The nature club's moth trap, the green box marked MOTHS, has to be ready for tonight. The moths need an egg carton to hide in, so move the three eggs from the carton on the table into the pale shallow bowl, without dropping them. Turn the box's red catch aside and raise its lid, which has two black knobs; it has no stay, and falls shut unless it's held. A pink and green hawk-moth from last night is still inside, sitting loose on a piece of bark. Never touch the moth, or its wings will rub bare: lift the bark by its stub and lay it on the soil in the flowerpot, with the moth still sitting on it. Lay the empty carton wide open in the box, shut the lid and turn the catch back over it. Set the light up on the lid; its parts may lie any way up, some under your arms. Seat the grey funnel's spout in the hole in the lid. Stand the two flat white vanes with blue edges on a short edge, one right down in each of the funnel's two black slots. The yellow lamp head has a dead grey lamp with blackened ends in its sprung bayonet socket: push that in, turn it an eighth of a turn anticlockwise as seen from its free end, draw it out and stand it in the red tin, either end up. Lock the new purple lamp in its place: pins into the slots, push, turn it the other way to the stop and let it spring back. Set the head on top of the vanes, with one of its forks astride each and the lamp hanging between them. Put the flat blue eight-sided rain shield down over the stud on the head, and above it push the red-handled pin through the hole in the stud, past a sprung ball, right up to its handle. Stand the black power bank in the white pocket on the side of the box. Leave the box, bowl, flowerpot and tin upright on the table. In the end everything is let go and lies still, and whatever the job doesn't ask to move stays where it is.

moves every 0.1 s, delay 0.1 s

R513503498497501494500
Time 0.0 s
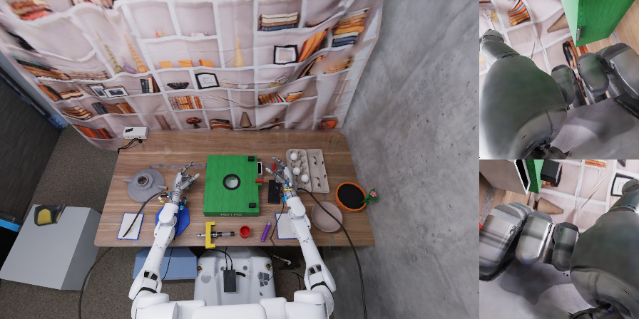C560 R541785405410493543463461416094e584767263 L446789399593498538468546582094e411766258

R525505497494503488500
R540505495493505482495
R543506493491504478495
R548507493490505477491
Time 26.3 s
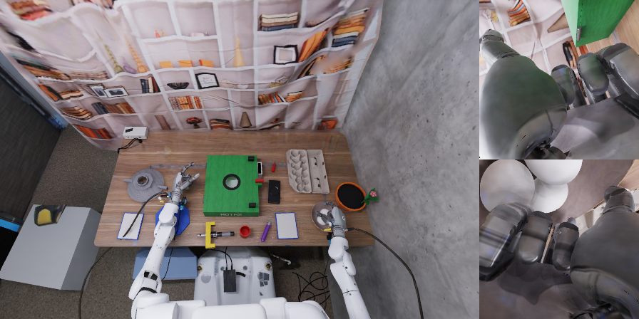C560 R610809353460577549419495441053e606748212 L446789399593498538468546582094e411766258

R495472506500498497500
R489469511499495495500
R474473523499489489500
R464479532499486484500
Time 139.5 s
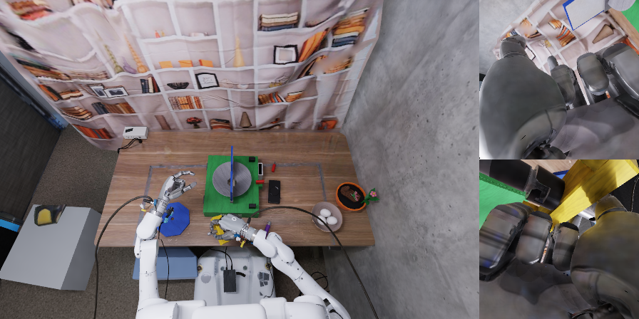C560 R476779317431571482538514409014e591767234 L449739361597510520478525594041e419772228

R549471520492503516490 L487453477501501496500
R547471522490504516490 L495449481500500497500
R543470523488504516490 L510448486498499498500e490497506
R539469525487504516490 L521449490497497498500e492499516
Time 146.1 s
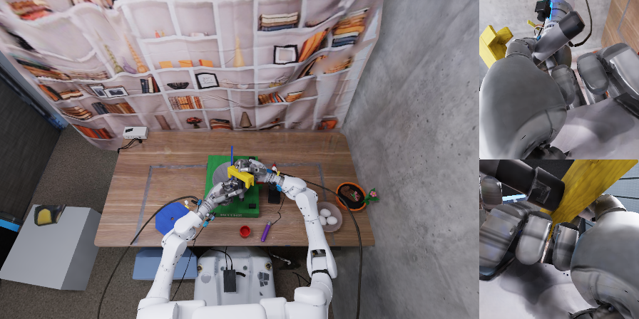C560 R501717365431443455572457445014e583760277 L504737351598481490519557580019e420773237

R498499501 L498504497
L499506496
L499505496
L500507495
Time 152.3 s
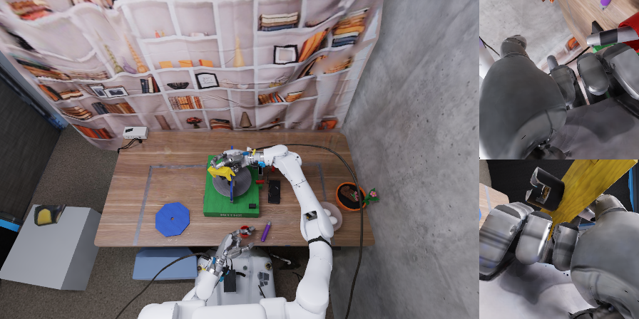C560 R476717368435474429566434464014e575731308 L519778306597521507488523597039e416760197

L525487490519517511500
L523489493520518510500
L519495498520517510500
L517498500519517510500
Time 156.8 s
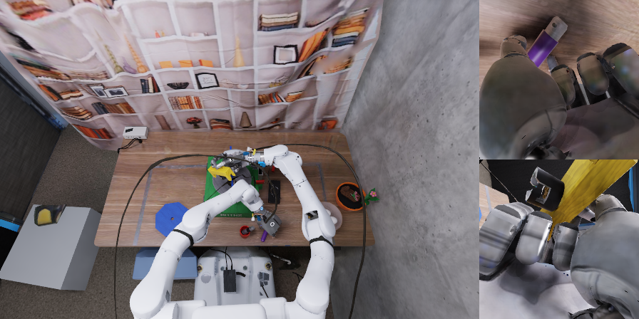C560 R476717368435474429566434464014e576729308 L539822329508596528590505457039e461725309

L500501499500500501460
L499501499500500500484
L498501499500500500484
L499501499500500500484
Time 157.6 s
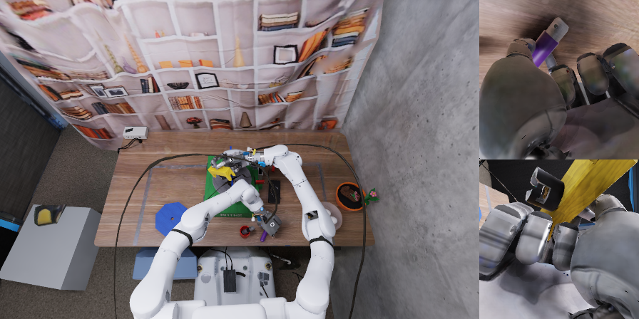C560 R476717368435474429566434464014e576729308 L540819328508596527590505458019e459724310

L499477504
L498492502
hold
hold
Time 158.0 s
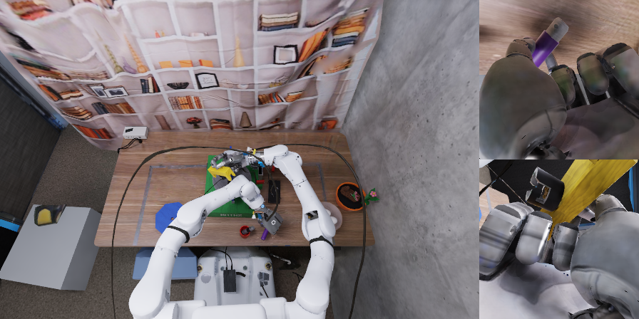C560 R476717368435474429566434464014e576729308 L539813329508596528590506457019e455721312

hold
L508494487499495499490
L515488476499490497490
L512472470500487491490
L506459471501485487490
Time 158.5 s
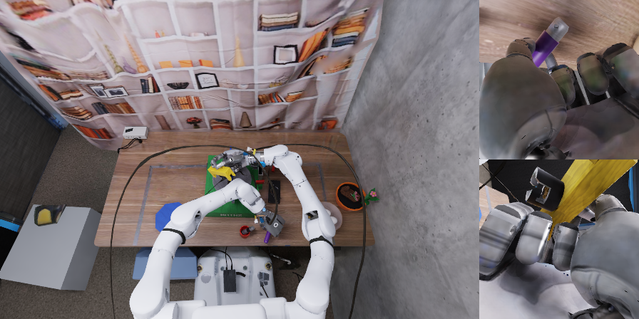C560 R476717368435474429566434464014e576729308 L542808323507595530595502470019e443726310

L492452485504487484490e424520487
L483449494506491483490e427510483
L473451506509493484490
L472451509509494483490
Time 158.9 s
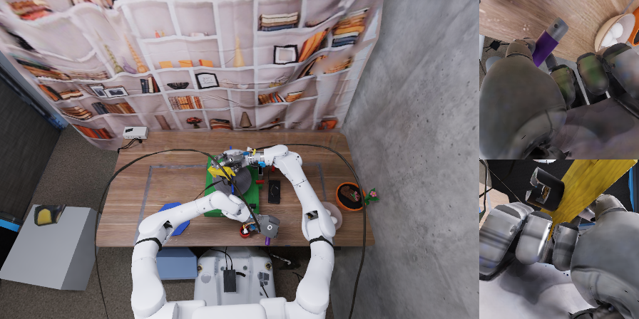C560 R476717368435474429566434464014e576729308 L535789321521589540597483484019e415733302

L471454514511495483490
L470456516512496484490
L469458518513496484490
L468458520514496483490
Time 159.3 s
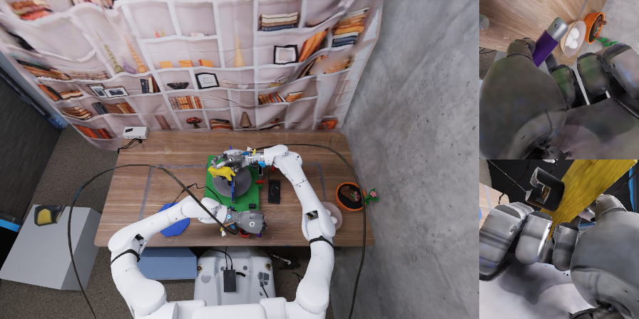C560 R476717368435474429566434464014e576729308 L522772328537574557592464486019e393732288

L468460520516496483490
L469462521518496483490
R509500495495501505490 L471465520519495483490
R518499490490501511490 L472468520519495483490
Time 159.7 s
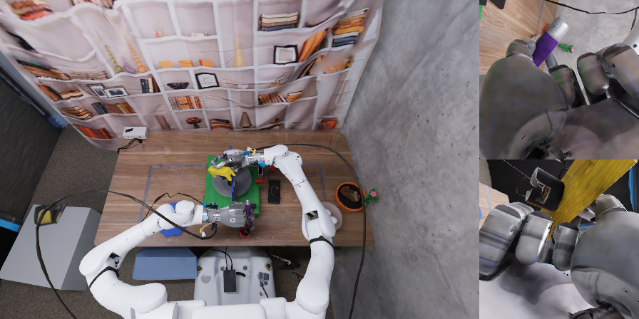C560 R477716367436470429568435466014e577732306 L509755338548545576583448479019e379728271

R524504489487502512490 L476472517520495483490
R524504489487503512490 L479476517520494484490
R515503493493502507490 L484483513516495487490e501518479
R506504498 L487488511514495489490e505522484
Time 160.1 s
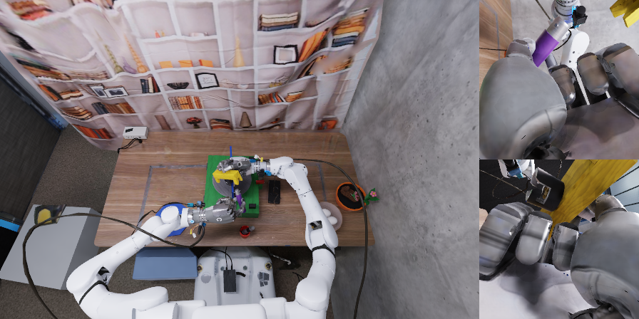C560 R485717363440450437576441474014e581739300 L501744344549511587572439467019e375728260

L492493507508497493490
L496500502
hold
hold
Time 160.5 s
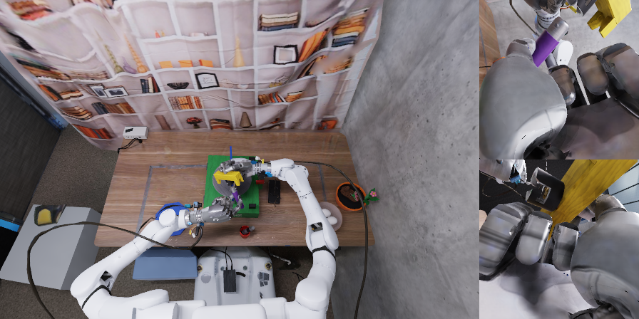C560 R485717363440450437576441474014e581740299 L499742345547502588570438465019e376732258

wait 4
L499498504501501500490
L499497508502502500490
L498494510
L497493508
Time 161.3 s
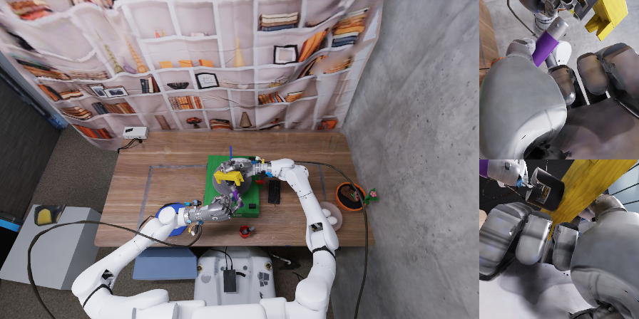C560 R486717363440450437576441474014e582740299 L498741348548500588569438462019e377733259

L497493505
L497494504
L497495504
L497495504
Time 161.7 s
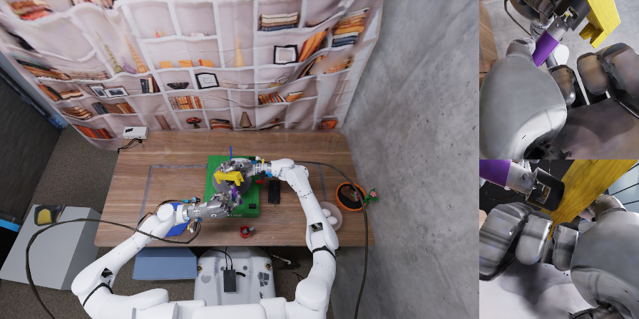C560 R486717363440450437576441474014e582740299 L497739349548500588569438462019e377732260

L498495504
L498495504e501503499
L498497503497494504490e496496494
L499498502495489508490
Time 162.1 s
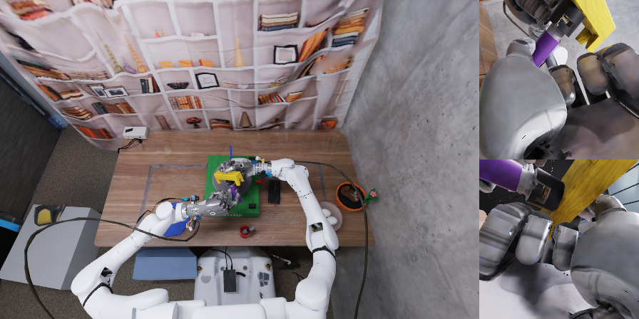C560 R486717363440451437576441473014e582740299 L496738350545503589571439465019e376730259

L499497500494488509490
L500498499494488509490
L499497500500498502490
L498495501505509495490e507519499
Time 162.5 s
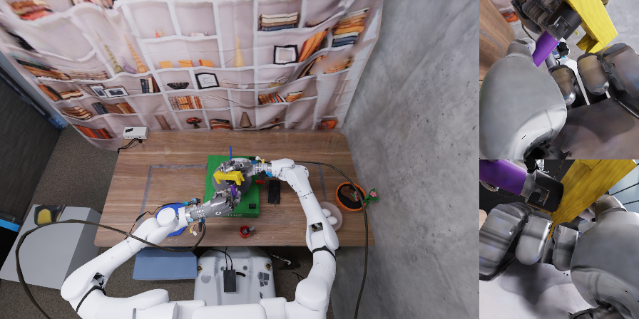C560 R486716362441450437577442474013e582741299 L496736350534511593580444478019e374727257

R500503501 L497497505504509493490e510525500
R501504500 L497496506503507493490
R501503499 L497494505500499499490
R501504499 L497494506497491505490
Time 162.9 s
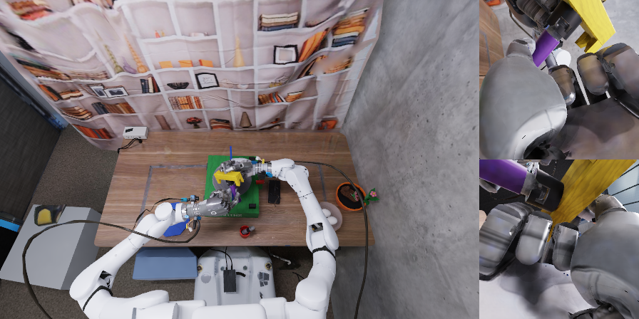C560 R486717363440451437576441473013e582741299 L495736351543506590574440469019e376731258

R501502498 L498494502499495503490
R501502498 L499494502502501499490
R501502499 L499495503
R501502499 L499495504e503507499
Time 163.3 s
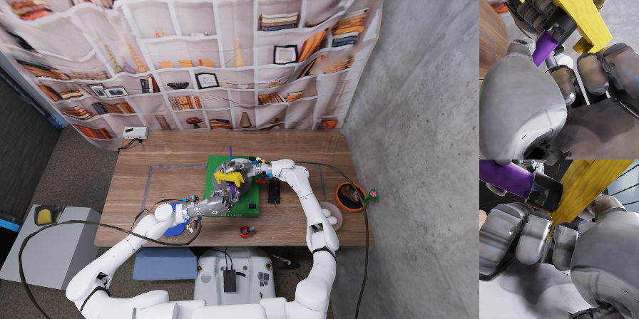C560 R486717362440450437577442473013e582741298 L495736351540509591576442472019e375730257

R500502499 L498495504e502506499
R500503499 L498495504
R500503500 L498495504
R500503500 L498495504
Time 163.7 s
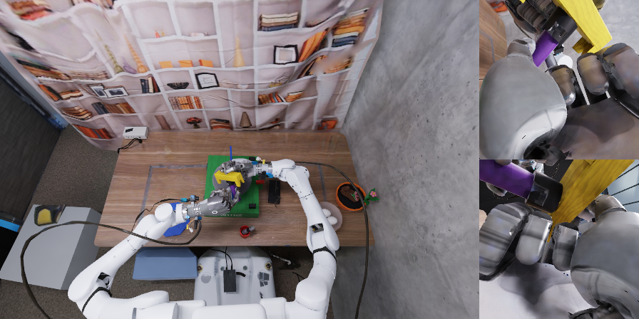C560 R486717362440450437577442473013e583741298 L495736351540508591576442472019e376731257

R500503500 L498495504
R500503500 L498495504
R500503500 L498495504
R500503499 L498496503
R500503499 L498496503
R500503500 L498496503
R500503500 L498496503
R500503499 L498496503
R500504499 L499496503
R500504500 L499496503
R500504499 L499497503
R500504499 L499497503
R500504499 L499497503
R500504499500503498490 L498497503498494503490
R500504499502506495490 L498496503496488507490
R500504497502506495490 L499496500495487509490
R501503497502506495490 L500495500495487509490
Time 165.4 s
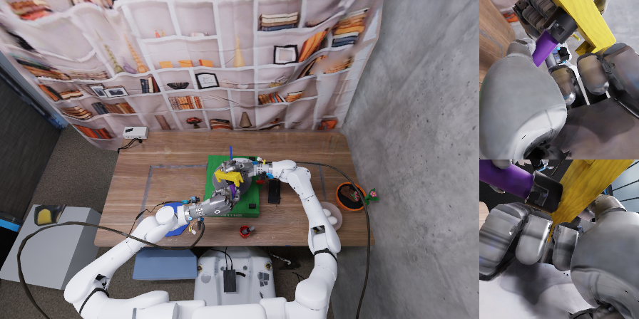C560 R486717363434455440572439466013e585742296 L495736352527517595583446486019e375729257

R501504497503506494490 L500495501495487510490e504505509
R501503497503506494490 L499494501496488510490e509511515
R501502497503506495490 L499493502497488510490
R502503497503507495490 L499494502497487510490
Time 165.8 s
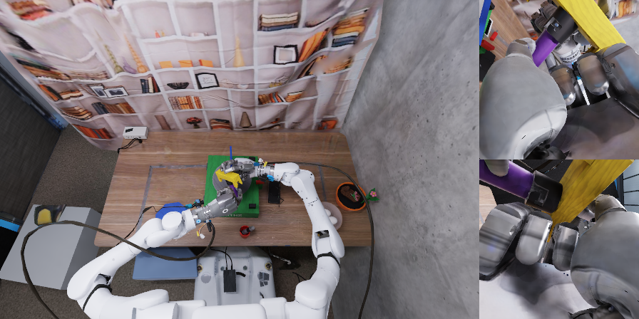C560 R485717363425463445564437456013e588744292 L495736351506529595590458507019e378730263

R502504498502507495490 L500495503496487510490
R502505498502507494490 L500496503496488510490
R502504499501504496490 L499495504499493506490
R502504498 L499495504502498502490
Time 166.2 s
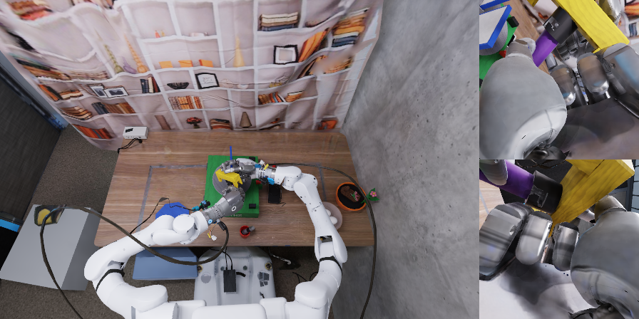C560 R486716363418470451556435448012e590745289 L495735351489536593592469523019e383733275

R500505500 L499500502
R499505501 L499502501
R498503501 L500504500
R498502502 L501505498
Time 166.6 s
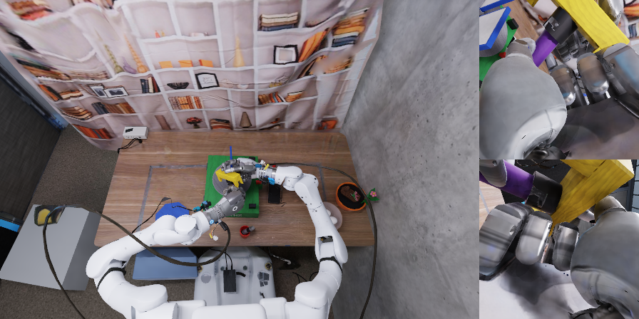C560 R486717363418470451555435448011e590745289 L495735352487534593592469524019e383733274

R499502501 L503507496502504498490
R500502501 L504509494503508496490
R499502500 L502509493501506497490
R499502500 L501507494
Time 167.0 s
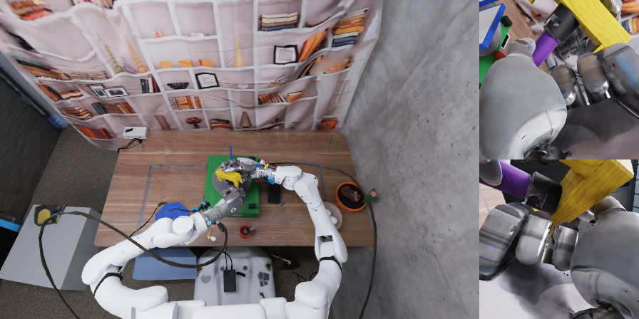C560 R486717363418470451555434449011e590745290 L496736351494531595592464517019e381733270

L502506495
L502505496
L502505496
L502505496
L502505496
L502505496
L502504496
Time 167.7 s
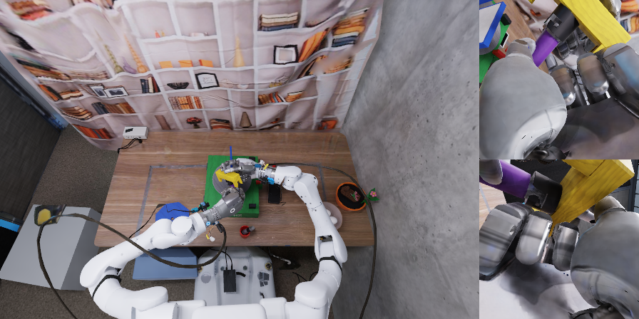C560 R485717363418470451555434449011e590745289 L496736351494531595591463517019e380733268

L502504496
L502504496
L502504496
L502504496
L502504496
L502503496
L502503496
L502503497
L502503497
L502503497
L502503497
R499499500503505494492 L501501498501503499514
R498499500505511487492 L500498500502505498500
R499497499504508491492 L500497500501504498526
R499497494 L496496506501499499517
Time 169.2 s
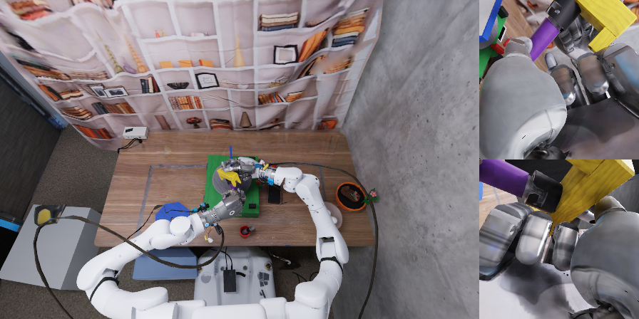C560 R485716364411482459542432440011e591745289 L497737349501531595592463511035e379732266

R499503496 L496496506501498499507
R499503497 L497496505
R499502497 L497496505
R499502497 L497495505
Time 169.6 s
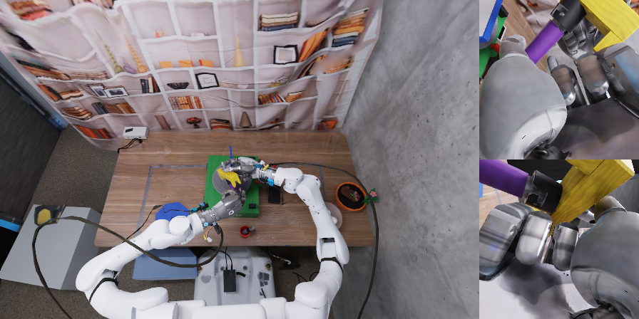C560 R485717364411482459542431440011e591745289 L496737350501531595592462512041e379732266

R499502497 L497495505
R499502497 L498497504
R499502497 L498497504
R499502498 L498497503
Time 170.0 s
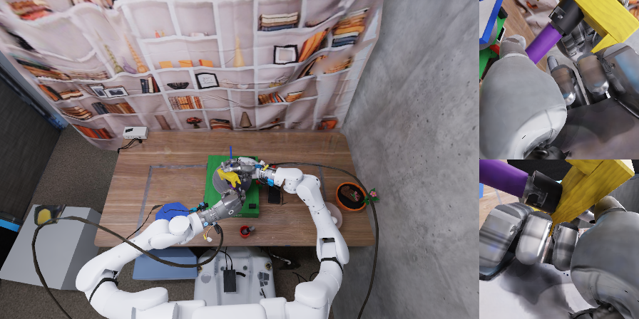C560 R485717364411482459542431441011e591745289 L496737350500530595592462512041e379732266

L498497503
L498497503
L498497503
L499497503
L499497503
L499498502
L499498502
L499498502
L499499502
L499498502
L499498502
L499499502
L499499502
L499498501
L499498501
L499495492
L499493482
R509506504505504501492 L498491473497498497500
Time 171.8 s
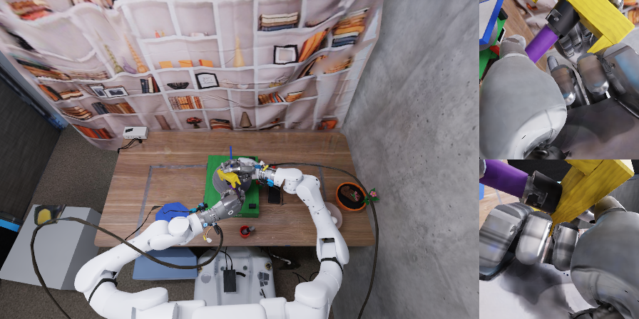C560 R485717363411482458542431441011e592746287 L496736347500530595592462512041e378731264

R517513509510508501492 L497490471494496495500
R525522517514513501492 L489494479488492490500
R528524522517515502492 L482499488483489485500e494505470
R527527527518516504492 L471505498482487483500e496512456
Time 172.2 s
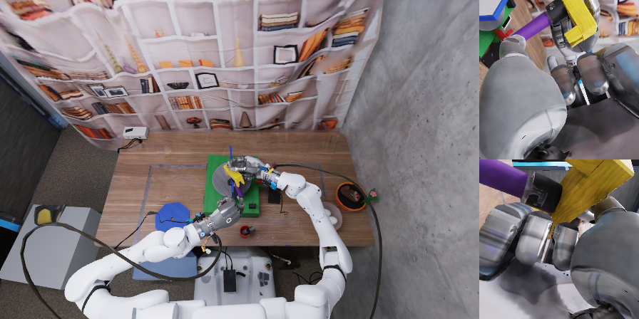C560 R494724371405488471531446421011e594751278 L492734338496546588583453528041e375729255

R525527531518516505492 L465509503482486482500
R519526533516515506492 L457515510483485483500
R515525534516515506492 L454518512483485482500
R508519526517515507492 L451523514483484481505
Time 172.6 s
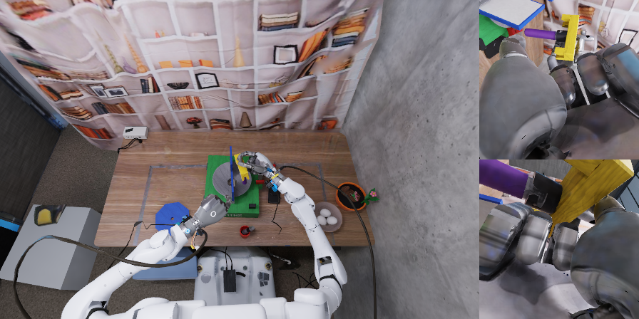C560 R502733385402486489514473405011e588761271 L478738339497567574561443555041e377736236

R503515520517514507492 L450526515483484482505
R491512509513510506492 L450530516483484482500
R484512504508507505492 L451531517484483482500
R478509500504503503492 L452535517484483482500
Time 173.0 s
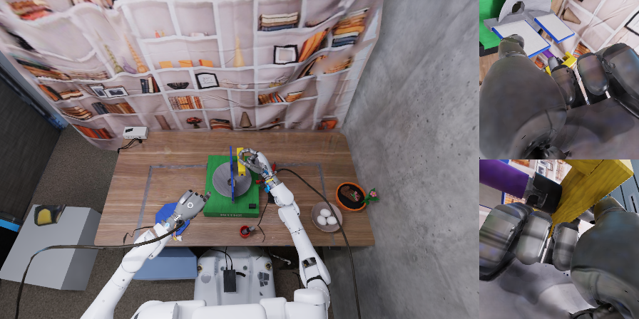C560 R499737389402479501500493400011e576767270 L459749344504582557530445578045e383744221

R476508500 L453536517484483482500
R480503501 L454538518484483482500
R484500500 L456540517484483482500
R492499501 L460544516484483483500e517517496
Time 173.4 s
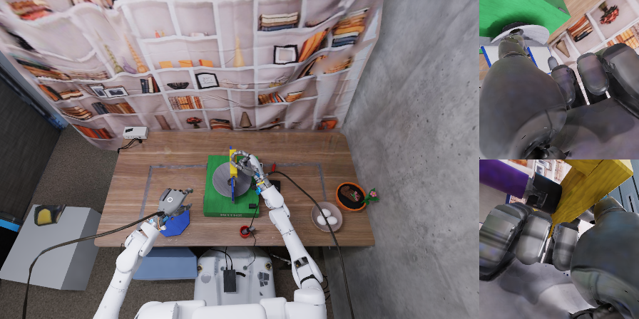C560 R491740389402478502500494400011e570769270 L441764350516590540497460592045e389749215

R497498501 L462545516484482483500
R501498501 L466546515484482483500
R501498501 L467547514484483483500
R500498501 L471549513484483483500
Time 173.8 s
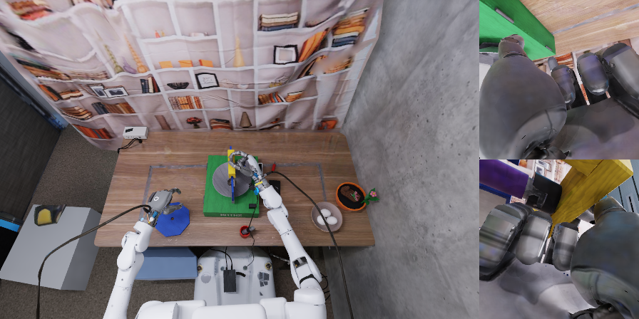C560 R490740388402478501500494400011e569769271 L427782356531591526467485593045e395756216

R500498501 L472550513483483484500
R501498501 L477552512483484483500
R501498501 L478552512483483484500
R500498501 L483547509485486486500
